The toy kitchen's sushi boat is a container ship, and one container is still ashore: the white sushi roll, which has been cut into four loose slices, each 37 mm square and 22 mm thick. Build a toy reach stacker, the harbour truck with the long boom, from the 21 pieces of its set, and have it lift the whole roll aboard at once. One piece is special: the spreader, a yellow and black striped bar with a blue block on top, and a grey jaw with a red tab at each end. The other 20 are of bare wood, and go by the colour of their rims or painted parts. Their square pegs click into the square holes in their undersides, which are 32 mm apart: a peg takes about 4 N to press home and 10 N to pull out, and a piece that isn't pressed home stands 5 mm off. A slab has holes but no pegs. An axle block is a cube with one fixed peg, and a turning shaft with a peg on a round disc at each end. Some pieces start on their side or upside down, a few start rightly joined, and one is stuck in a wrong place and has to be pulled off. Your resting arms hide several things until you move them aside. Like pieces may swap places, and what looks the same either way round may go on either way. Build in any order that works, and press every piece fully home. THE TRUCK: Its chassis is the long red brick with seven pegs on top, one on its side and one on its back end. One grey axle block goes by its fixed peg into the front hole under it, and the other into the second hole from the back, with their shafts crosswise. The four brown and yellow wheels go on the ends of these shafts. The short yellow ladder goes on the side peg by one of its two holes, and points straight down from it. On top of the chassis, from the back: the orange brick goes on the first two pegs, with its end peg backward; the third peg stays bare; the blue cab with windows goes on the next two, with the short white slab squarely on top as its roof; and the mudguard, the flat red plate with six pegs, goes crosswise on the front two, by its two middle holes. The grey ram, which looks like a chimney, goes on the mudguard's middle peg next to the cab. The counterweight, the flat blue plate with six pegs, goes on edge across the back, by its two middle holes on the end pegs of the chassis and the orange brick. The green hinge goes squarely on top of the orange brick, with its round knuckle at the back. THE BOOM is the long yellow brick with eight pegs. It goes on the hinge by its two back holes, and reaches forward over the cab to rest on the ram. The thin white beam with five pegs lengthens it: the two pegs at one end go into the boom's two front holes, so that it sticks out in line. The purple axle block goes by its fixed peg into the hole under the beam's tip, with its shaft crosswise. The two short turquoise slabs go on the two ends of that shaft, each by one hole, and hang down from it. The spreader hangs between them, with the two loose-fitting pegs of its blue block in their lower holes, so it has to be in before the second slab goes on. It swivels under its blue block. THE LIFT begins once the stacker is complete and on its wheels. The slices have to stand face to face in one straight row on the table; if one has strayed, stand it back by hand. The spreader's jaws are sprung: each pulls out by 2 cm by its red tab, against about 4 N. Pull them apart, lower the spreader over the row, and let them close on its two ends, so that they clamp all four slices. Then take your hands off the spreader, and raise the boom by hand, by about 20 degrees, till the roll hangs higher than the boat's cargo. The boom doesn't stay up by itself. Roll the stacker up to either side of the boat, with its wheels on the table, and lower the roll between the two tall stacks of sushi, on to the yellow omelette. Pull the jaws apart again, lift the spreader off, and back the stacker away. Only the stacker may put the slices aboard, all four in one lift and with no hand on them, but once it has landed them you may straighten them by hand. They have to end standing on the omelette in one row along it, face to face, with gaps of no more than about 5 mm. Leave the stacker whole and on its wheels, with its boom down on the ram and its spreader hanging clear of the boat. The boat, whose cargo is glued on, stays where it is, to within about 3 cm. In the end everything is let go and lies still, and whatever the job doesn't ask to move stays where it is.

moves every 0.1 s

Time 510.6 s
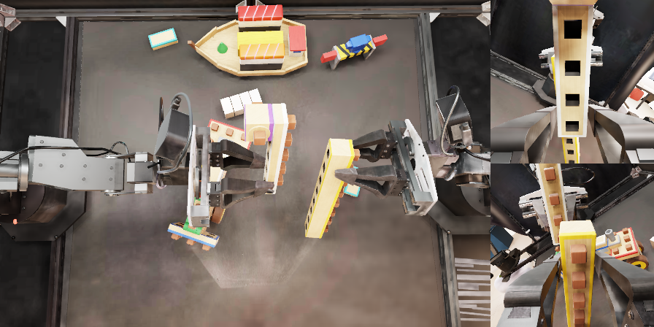C582 R536615264400506504506551586031 L515615260600502503497546589031

R487486482507494506490 L523497494502501497490
R487487482506494506490 L519498495
R490489488504496505490 L514495496
R493494493502498504490 L508495496
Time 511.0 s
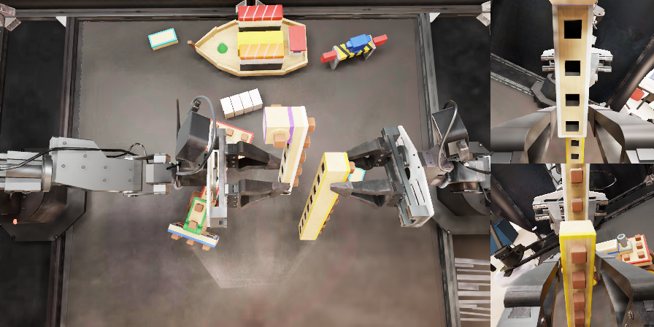C582 R534614260400502499500545589031 L520616260600502503497546589031

R495497496500499503490 L505494495
R495500498 L504494496
R496503497 L504493496
R498506498 L503494495
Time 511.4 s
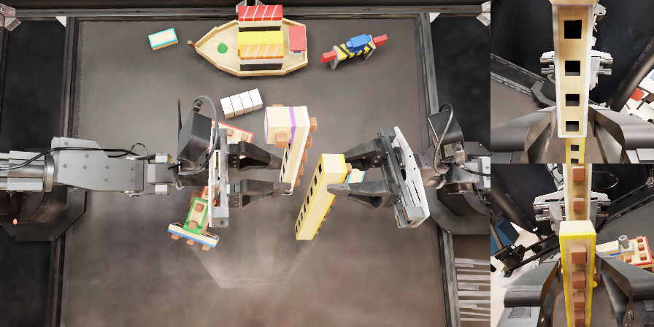C582 R533615259400500499499545589031 L521616260600502503497546589031

R498507498 L503493496
R498503498 L503493496
R498500498 L503493496
R498499498 L503493496
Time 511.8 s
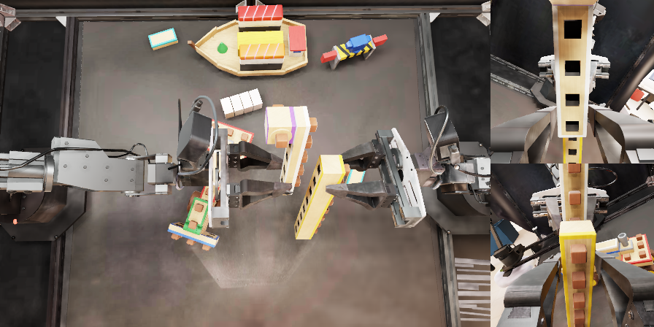C582 R533616259400500499499545589031 L521615260600501502497545589031

R498499498 L502495496
R498499498 L502497497
R498498498
R498498498
R499499498
R498498498
R498498498
R498498498
R498498498
R498498498
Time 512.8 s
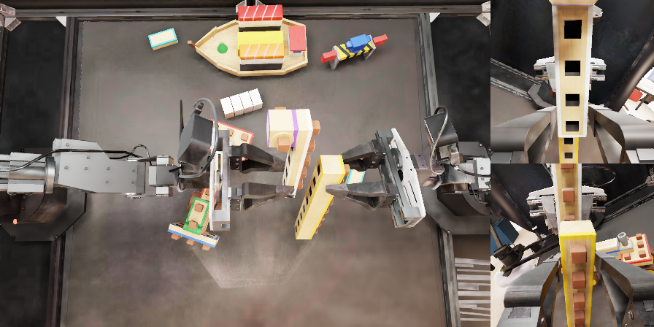C582 R533616259400500499499545589031 L522614259600500502499545589031

R498498498
R499498498
R499498498
R499498499
R499498498
R499498499
R499498499
R499498499
R499498499
R499498499
R499498499
R499498499
R499498499
R499498499 L501501501
R499498499 L503501501
R499498499 L503501501
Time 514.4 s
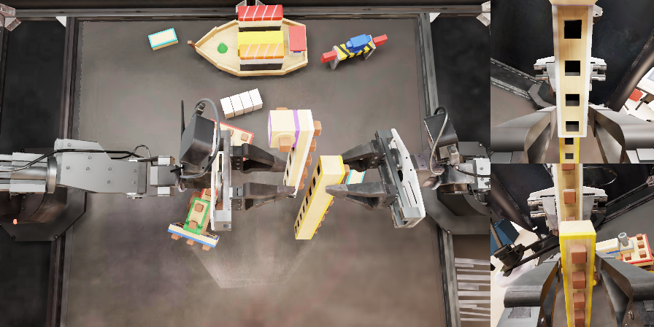C582 R533616259400500498499545589031 L522615259600500502499545589031

R499498499 L504501502499501500490
R499498499 L504501502
R499498499 L504501503
R499498499 L504501505
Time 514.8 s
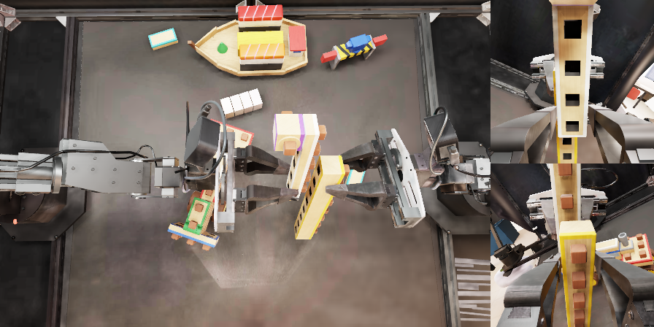C582 R533616259400500498499545589031 L523615258600500500500545589031

R499498499 L504501506
R499498499 L504500507499499501490
R499498499 L504501507
R499498499 L503500507
